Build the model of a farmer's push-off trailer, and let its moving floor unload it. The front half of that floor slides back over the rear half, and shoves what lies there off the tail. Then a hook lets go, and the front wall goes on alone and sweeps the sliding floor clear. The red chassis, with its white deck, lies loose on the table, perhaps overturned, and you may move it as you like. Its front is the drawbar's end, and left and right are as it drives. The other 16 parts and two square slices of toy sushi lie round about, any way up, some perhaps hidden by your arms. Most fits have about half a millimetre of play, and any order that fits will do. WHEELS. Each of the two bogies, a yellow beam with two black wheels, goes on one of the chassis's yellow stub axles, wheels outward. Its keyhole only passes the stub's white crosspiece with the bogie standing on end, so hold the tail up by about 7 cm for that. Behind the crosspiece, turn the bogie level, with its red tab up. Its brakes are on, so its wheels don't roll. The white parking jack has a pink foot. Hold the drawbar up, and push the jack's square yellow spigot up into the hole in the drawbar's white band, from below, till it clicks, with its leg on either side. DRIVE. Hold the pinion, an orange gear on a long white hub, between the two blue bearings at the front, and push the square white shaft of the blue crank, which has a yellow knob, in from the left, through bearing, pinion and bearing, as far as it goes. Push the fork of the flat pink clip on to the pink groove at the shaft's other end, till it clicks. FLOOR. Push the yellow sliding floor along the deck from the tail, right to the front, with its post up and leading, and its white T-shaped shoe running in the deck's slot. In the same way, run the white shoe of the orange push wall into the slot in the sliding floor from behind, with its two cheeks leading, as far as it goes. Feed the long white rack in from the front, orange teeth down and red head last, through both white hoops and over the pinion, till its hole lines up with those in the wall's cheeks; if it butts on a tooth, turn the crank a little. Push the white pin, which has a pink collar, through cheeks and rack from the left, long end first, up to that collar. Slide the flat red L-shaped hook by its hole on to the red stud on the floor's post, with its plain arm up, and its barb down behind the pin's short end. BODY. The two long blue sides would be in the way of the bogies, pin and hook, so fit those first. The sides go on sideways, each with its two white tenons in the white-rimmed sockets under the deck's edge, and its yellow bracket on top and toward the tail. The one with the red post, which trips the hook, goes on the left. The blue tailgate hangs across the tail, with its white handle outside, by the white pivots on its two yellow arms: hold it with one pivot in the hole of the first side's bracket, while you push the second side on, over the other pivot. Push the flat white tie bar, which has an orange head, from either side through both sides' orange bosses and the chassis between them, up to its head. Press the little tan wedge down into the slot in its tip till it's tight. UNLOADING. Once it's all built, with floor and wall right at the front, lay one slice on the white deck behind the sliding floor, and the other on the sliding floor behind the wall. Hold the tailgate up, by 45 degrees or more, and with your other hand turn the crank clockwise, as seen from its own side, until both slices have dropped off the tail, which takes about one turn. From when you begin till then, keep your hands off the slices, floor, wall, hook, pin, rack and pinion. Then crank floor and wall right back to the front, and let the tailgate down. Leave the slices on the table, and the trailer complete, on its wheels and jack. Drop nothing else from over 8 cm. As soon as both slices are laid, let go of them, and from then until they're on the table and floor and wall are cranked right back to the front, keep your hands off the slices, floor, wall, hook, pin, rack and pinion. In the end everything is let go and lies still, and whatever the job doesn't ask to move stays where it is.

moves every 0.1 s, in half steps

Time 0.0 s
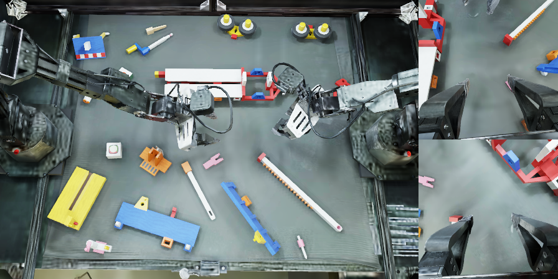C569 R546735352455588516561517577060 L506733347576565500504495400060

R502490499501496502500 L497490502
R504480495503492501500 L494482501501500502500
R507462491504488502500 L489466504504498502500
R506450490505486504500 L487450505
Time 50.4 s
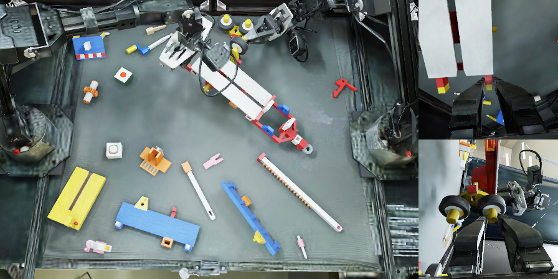C569 R522722405422490438523404486015 L484718385498600499441498419010

R491498489
R492498491
R490498487
R492498486
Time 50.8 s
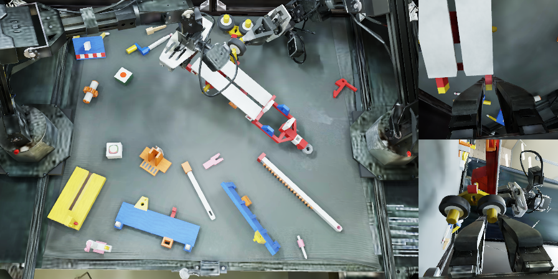C569 R521722404422490438524404486014 L484718385498600499441498419010

R492498486
R497496490
R499496494
R500494496
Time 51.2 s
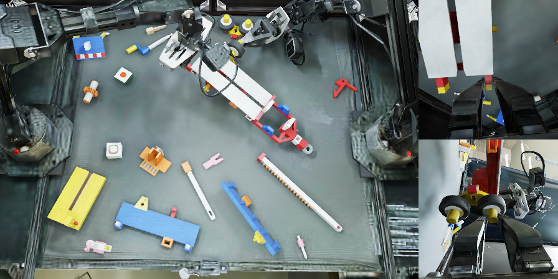C569 R520722403422490438524404486014 L484718385498600499441498419010

R500494496
R501496497
R500494496
R501494497
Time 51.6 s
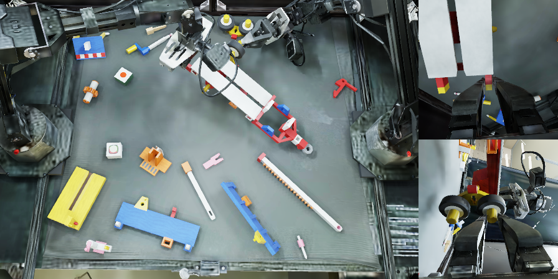C569 R520722402422490438523404487014 L484718385498600499441498419010

R499492498
R500496500
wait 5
R499498498
R500498496501502502490
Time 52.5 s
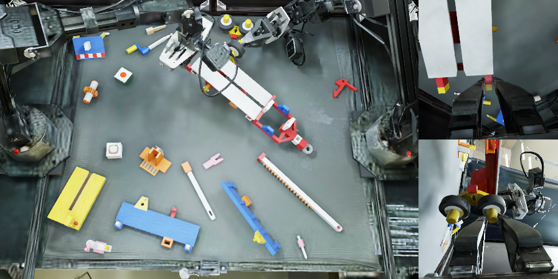C569 R520721402422490438524404486014 L484718385498600499441498419010

R499498494
R496500493
R493502492
R493500492
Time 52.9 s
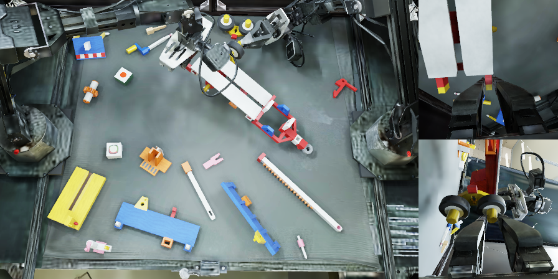C569 R520721401422490439524404485014 L484718385498600499441498419010

R494498494
R493498492
R492498491
R490502487
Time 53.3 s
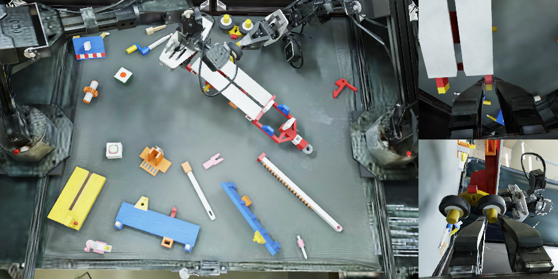C569 R519721400422490439524404485014 L484718385498600499441498419010

R489500486
R489498486
R489498486
R490500487
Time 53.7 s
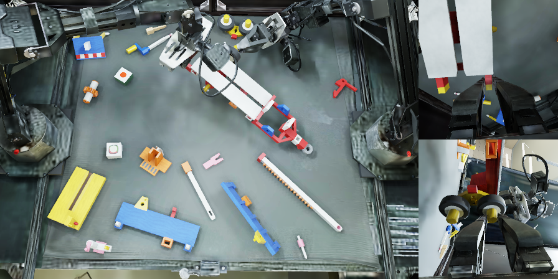C569 R517721398422490439524404485014 L484718385498600499441498419010

R491500489
R491498489
R492498491
R493500492
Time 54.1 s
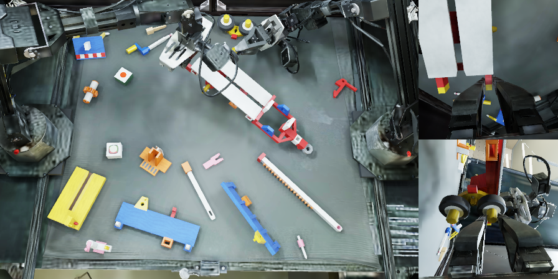C569 R516721396422490438524404485014 L484718385498600499441498419010

R493498492
R494498494
R495500496
hold
hold
R498500497
hold
hold
R498500497
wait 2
R496500500490498487490
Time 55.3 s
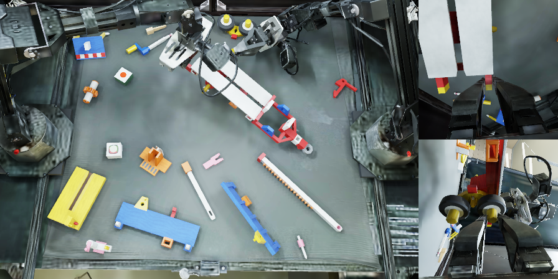C569 R515721395421490439523404486014 L484718385498600499441498419010

R490498503479498473490
R489498504474498464490
R489498504474498464490
R489498504476496463490
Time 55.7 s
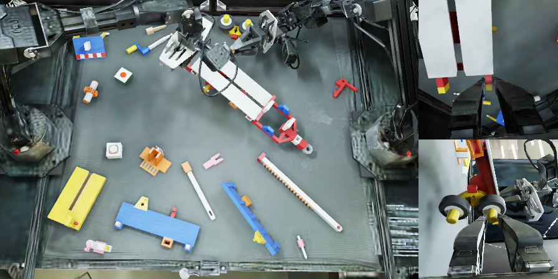C569 R514721397420496440503400503014 L484718385498600499441498419010

R489500504476496463490
R487500505476496463490
R488502507476498463490
R488502507474498464490
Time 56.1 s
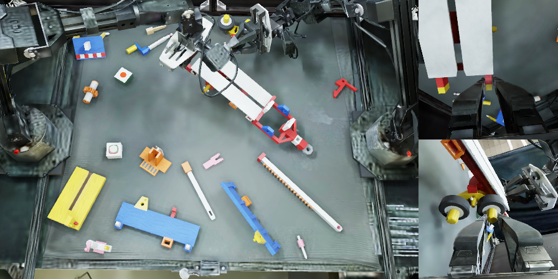C569 R512722398420504440480404521014 L484718384498600499441498419010

R488502507476496463490
R490504506476496463490
R490504506474496464490
R489506504474498464490
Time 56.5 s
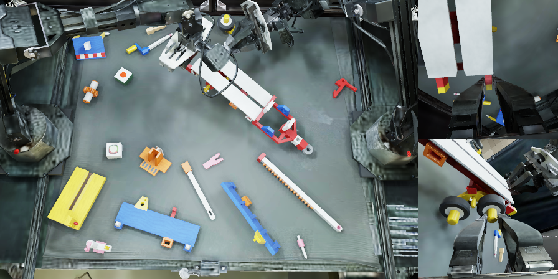C569 R511723399423511438459416536014 L484718384498600499441498419010

R490506506474498464490
R489508504474498464490
R490510506474498464490
R487514505471498464490
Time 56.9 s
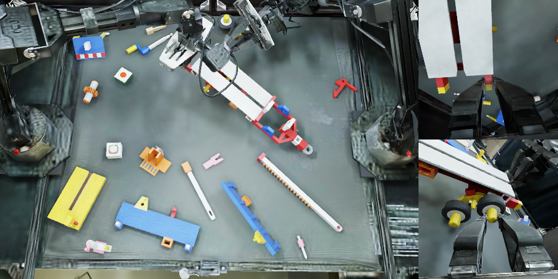C569 R510724399426517435442435548014 L484718384498600499441498419010

R488516507471498464490
R490516506472498465490
R490516506472498465490
R491516505471498464490
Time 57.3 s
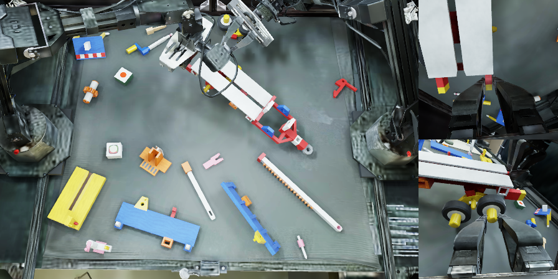C569 R509726400431521431429459557014 L484718384498600499441498419010

R492518502471498464490
R493518504471498464490
R494518501472498465490
R496518500484498477490
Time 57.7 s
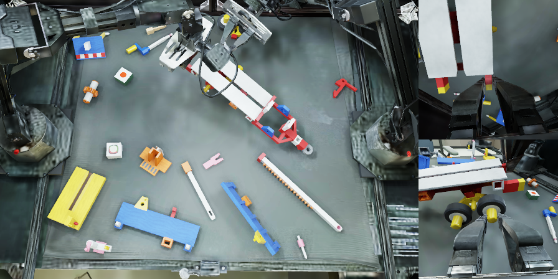C569 R509728400436523427423485562014 L484718384498600499441498419010

R496514500494498490490
R496512500
R496512500
R496512500
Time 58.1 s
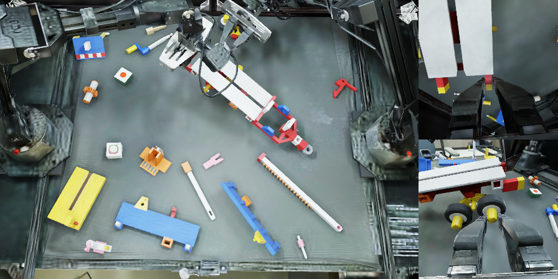C569 R508728400437523426423487562014 L484718384498600499441498419010

R497512499
R497510499
R497508499
R498506501
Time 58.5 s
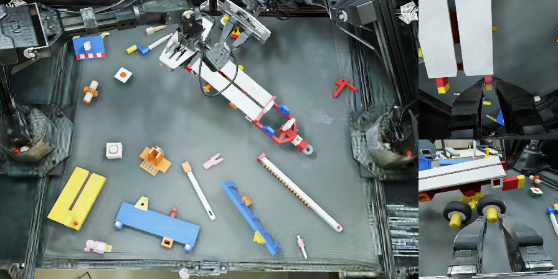C569 R508729400437523425422488562014 L484718384498600499441498419010

hold
hold
hold
hold
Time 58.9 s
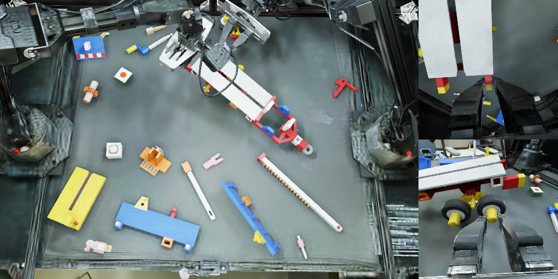C569 R508729400438524426422488562014 L484718384498600499441498419010

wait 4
R500500500500500500514
R499500498500500500510
R500498500500500500508
R507496508
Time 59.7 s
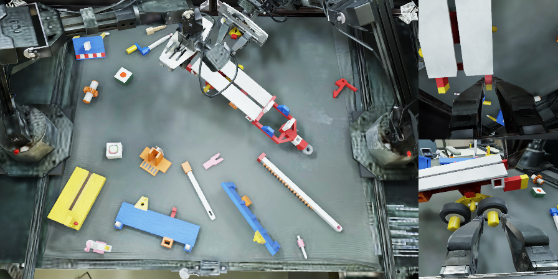C569 R507730399438524425421488561024 L484718384498600499441498419010

R507496512
R507496512
R507496512
R505496509
R504498507
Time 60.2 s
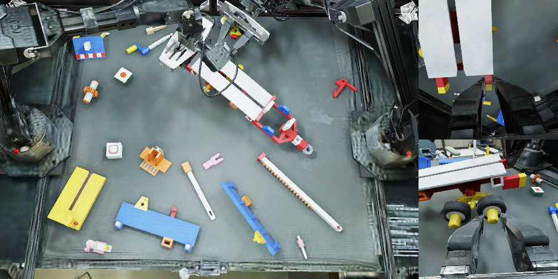C569 R508730400438524425422488561024 L484718384498600499441498419010

hold
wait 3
R509494511
R516492519
R519492524
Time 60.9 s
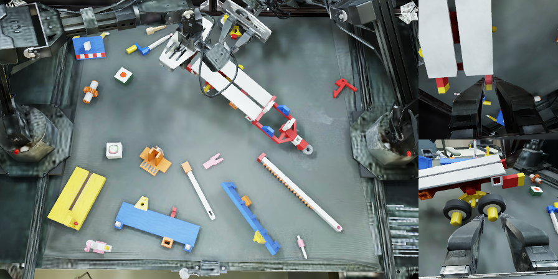C569 R509729402438524425422488561024 L484718384498600499441498419010

R512496516
R509496511
R509500507
R511498510
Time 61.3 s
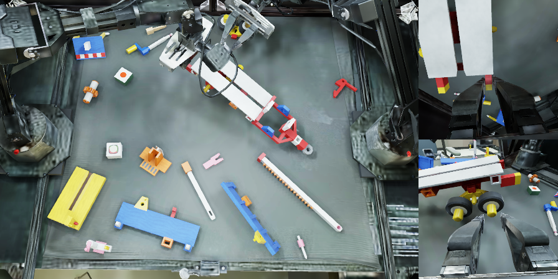C569 R511728404438524426422488561024 L484718384498600499441498419010

R511500514
R509500511
R509500511
R506502506
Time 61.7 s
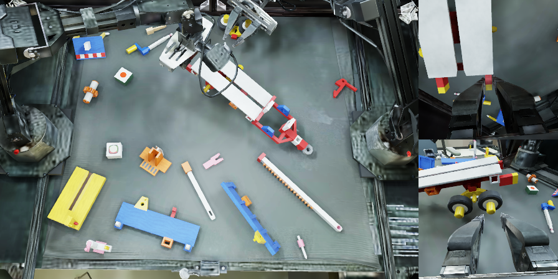C569 R513726406437524426422487561024 L484718384498600499441498419010

R504506502
R500506500
R500508500
R500504500
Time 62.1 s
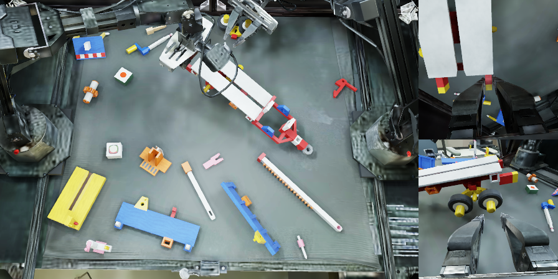C569 R513727407438524426422488561024 L484718384498600499441498419010

hold
L494516501502502492490
L489534504504502484490
L488542503504502479490
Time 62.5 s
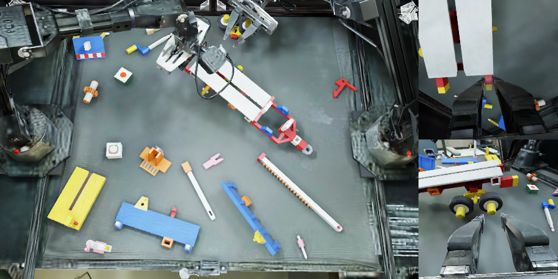C569 R513727407438524426422488561024 L483722385503600500441502420010

L487544501504502479490
L486546504504502479490
L488544503504502479490
L492528502503502486490
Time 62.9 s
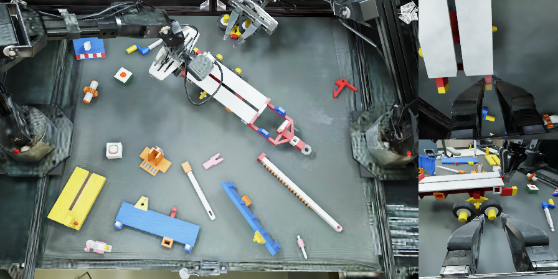C569 R513727407438524426422488561024 L481730385515599503440511421010

L493524504504500488490
L495524503503500486490
L493526504502500487490
L496518505501500490490
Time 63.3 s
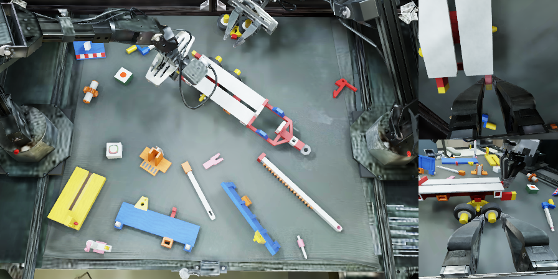C569 R513727407438524426422488561024 L480735386521598504441516421010

L496514505501500490490
L496512505503502489490
L498512504503502486490
L498512504503500486490
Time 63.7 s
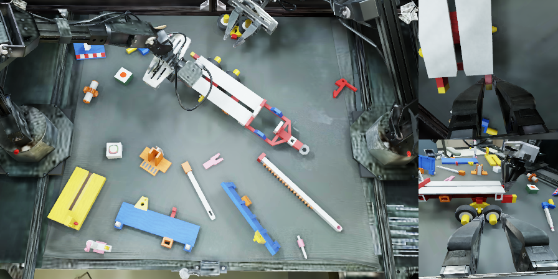C569 R513727407438524426422488561024 L480737386527596505441521422010

L498514504502500487490
L501506502501500490490
hold
hold
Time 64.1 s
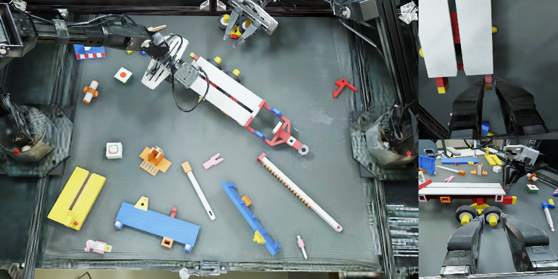C569 R513727407438524426422488561024 L480739387531595506441524423010

hold
hold
hold
hold
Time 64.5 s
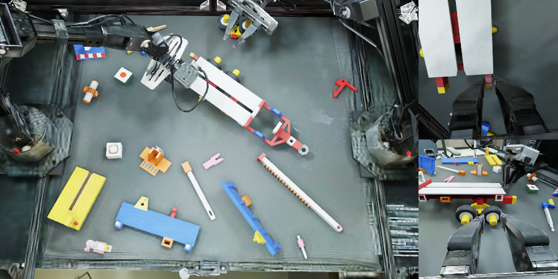C569 R513727407438524426422488561024 L480739387532595506441524423010

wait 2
L500504500
L498510501
L498514501
L499516498
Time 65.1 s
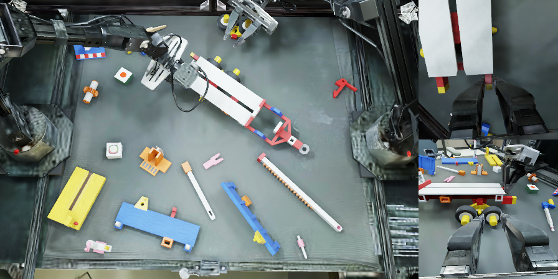C569 R513727407438524426422488561024 L480739387533594506442525423010

L497520499
L497524499
L497526499
L496528498
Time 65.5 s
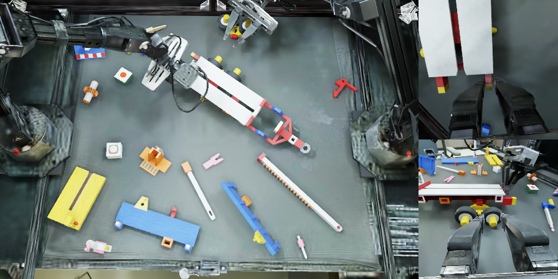C569 R513727407438524426422488561024 L480740387534594507442527423010

L495528496
L493526497499500505490
L493522497499500505490
L492522498497500507490
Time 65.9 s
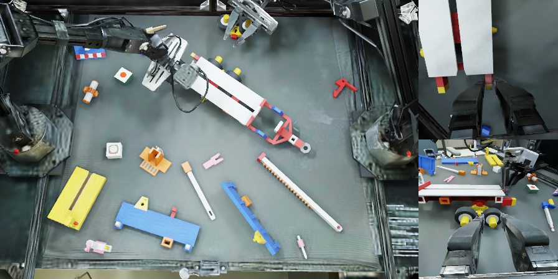C569 R513727407438524426422488561024 L480740387535594507443527423010

L492522495497500507490
L493522497497500507490
L493518497499500505490
L500500500500500500490
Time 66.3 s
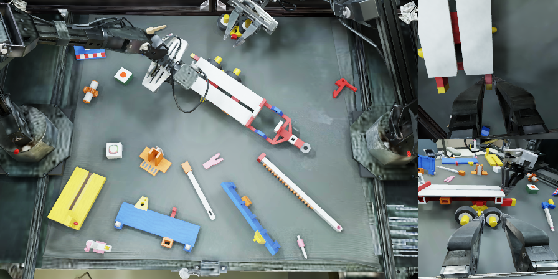C569 R513727407438524426422488561024 L480741387534594507443527423010

hold
L499500498
L497498499
hold
L497498499500500500514
L497498499500500500510
L497500499500500500508
L498500497
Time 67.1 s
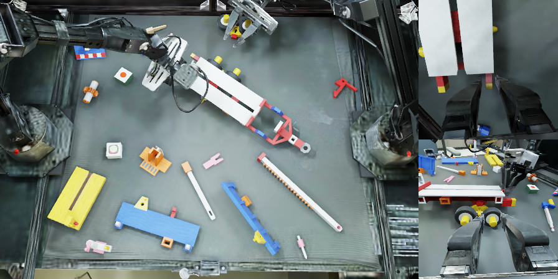C569 R513727407438524426422488561024 L480741387534594507443527422020

L498500497
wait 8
R491494501501504502500
R481486500503506505500
R469472500508510509500
R459460497512512512500
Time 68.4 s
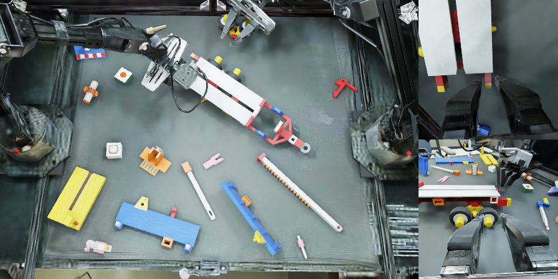C569 R510726408434524429426486565024 L480741387534594507443527422020

R447442492515514517500
R437432491518518519500
R435424492518520519500
R437422491517522520500
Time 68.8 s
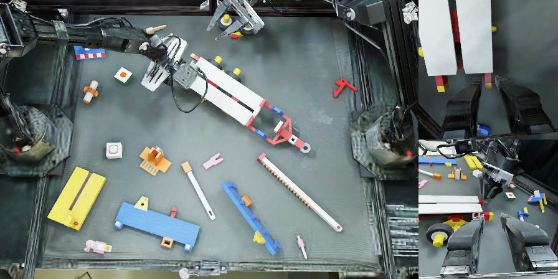C569 R500718408424524440435473571024 L480741387534594507443527422020

R449430493515518517500
R451430492513520518500
R451424492513522518500
R450418490516522519500
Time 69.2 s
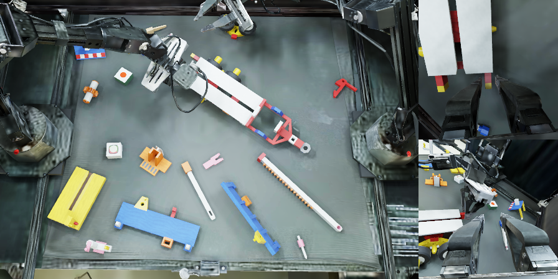C569 R493709408416521450446463576024 L480741387534594507443527422020

R451412488513522518500
R453410488513524518500
R458410488513526518500
R465408488510526517500 L499494498
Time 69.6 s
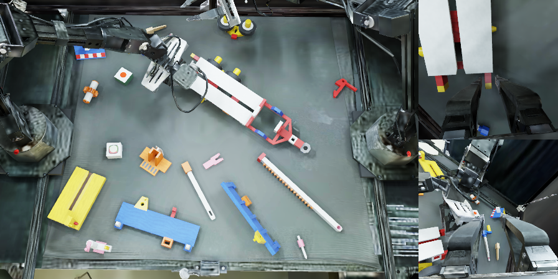C569 R484695407407516467463452580024 L480741387534594507443527422020

R470404488510528517500 L495488499
R472406489508528516500 L492484498
R480406486508528516500 L490478499
R485404483505530516500 L489470497
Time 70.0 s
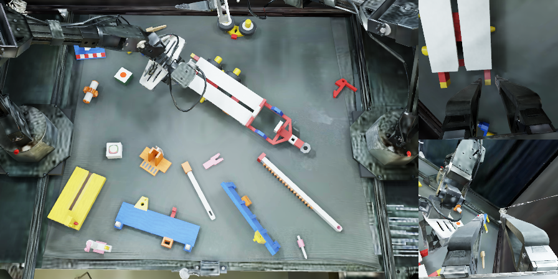C569 R479683406402510481479446582024 L479738387534594507443527423020

R491412485504528514500 L489472497
R498412480502530511500 L496468509498492497512
R508412481499532510500 L502464520494486494512
R509422480499528510500 L506466526496484493507
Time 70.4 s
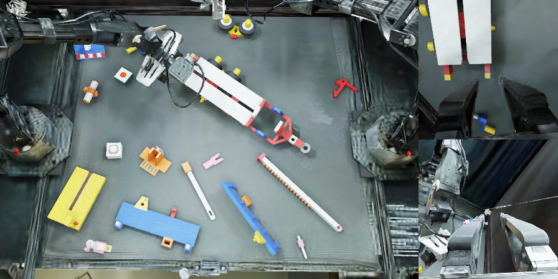C569 R479667404400504503500445583024 L478733387535593506446526420031

R520426479495530508500 L521460539495476487500
R530428475491534505500 L530456547492470484500
R529438478493528504500 L527464542494476485500
R539452472488528500500 L528472546494474485500
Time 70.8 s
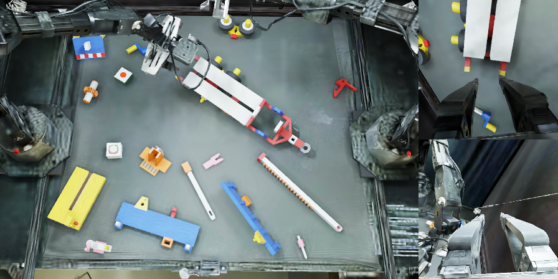C569 R483657401402502521517448584024 L481727393541591508460526412031

R553460468484530496500 L531474549492470484500
R544468469486524497500 L527480545492474486500
R548484464484520493500 L527484545493476488500
R559500462479520489500 L529484545492472486500
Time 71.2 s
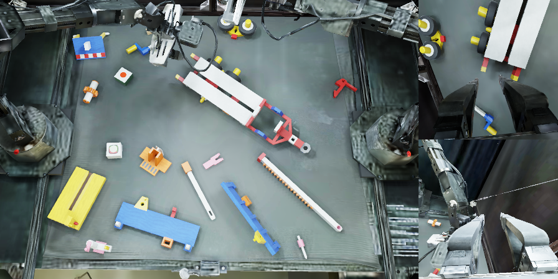C569 R492652396407508536528455585024 L485724399546588511475525406031

R557502463479518489500 L528484544494474485500
R556510457482514485500 L527488545495476487500
R559522455480510482500 L527490545495476487500
R563530449475510482500 L529488548494474485500
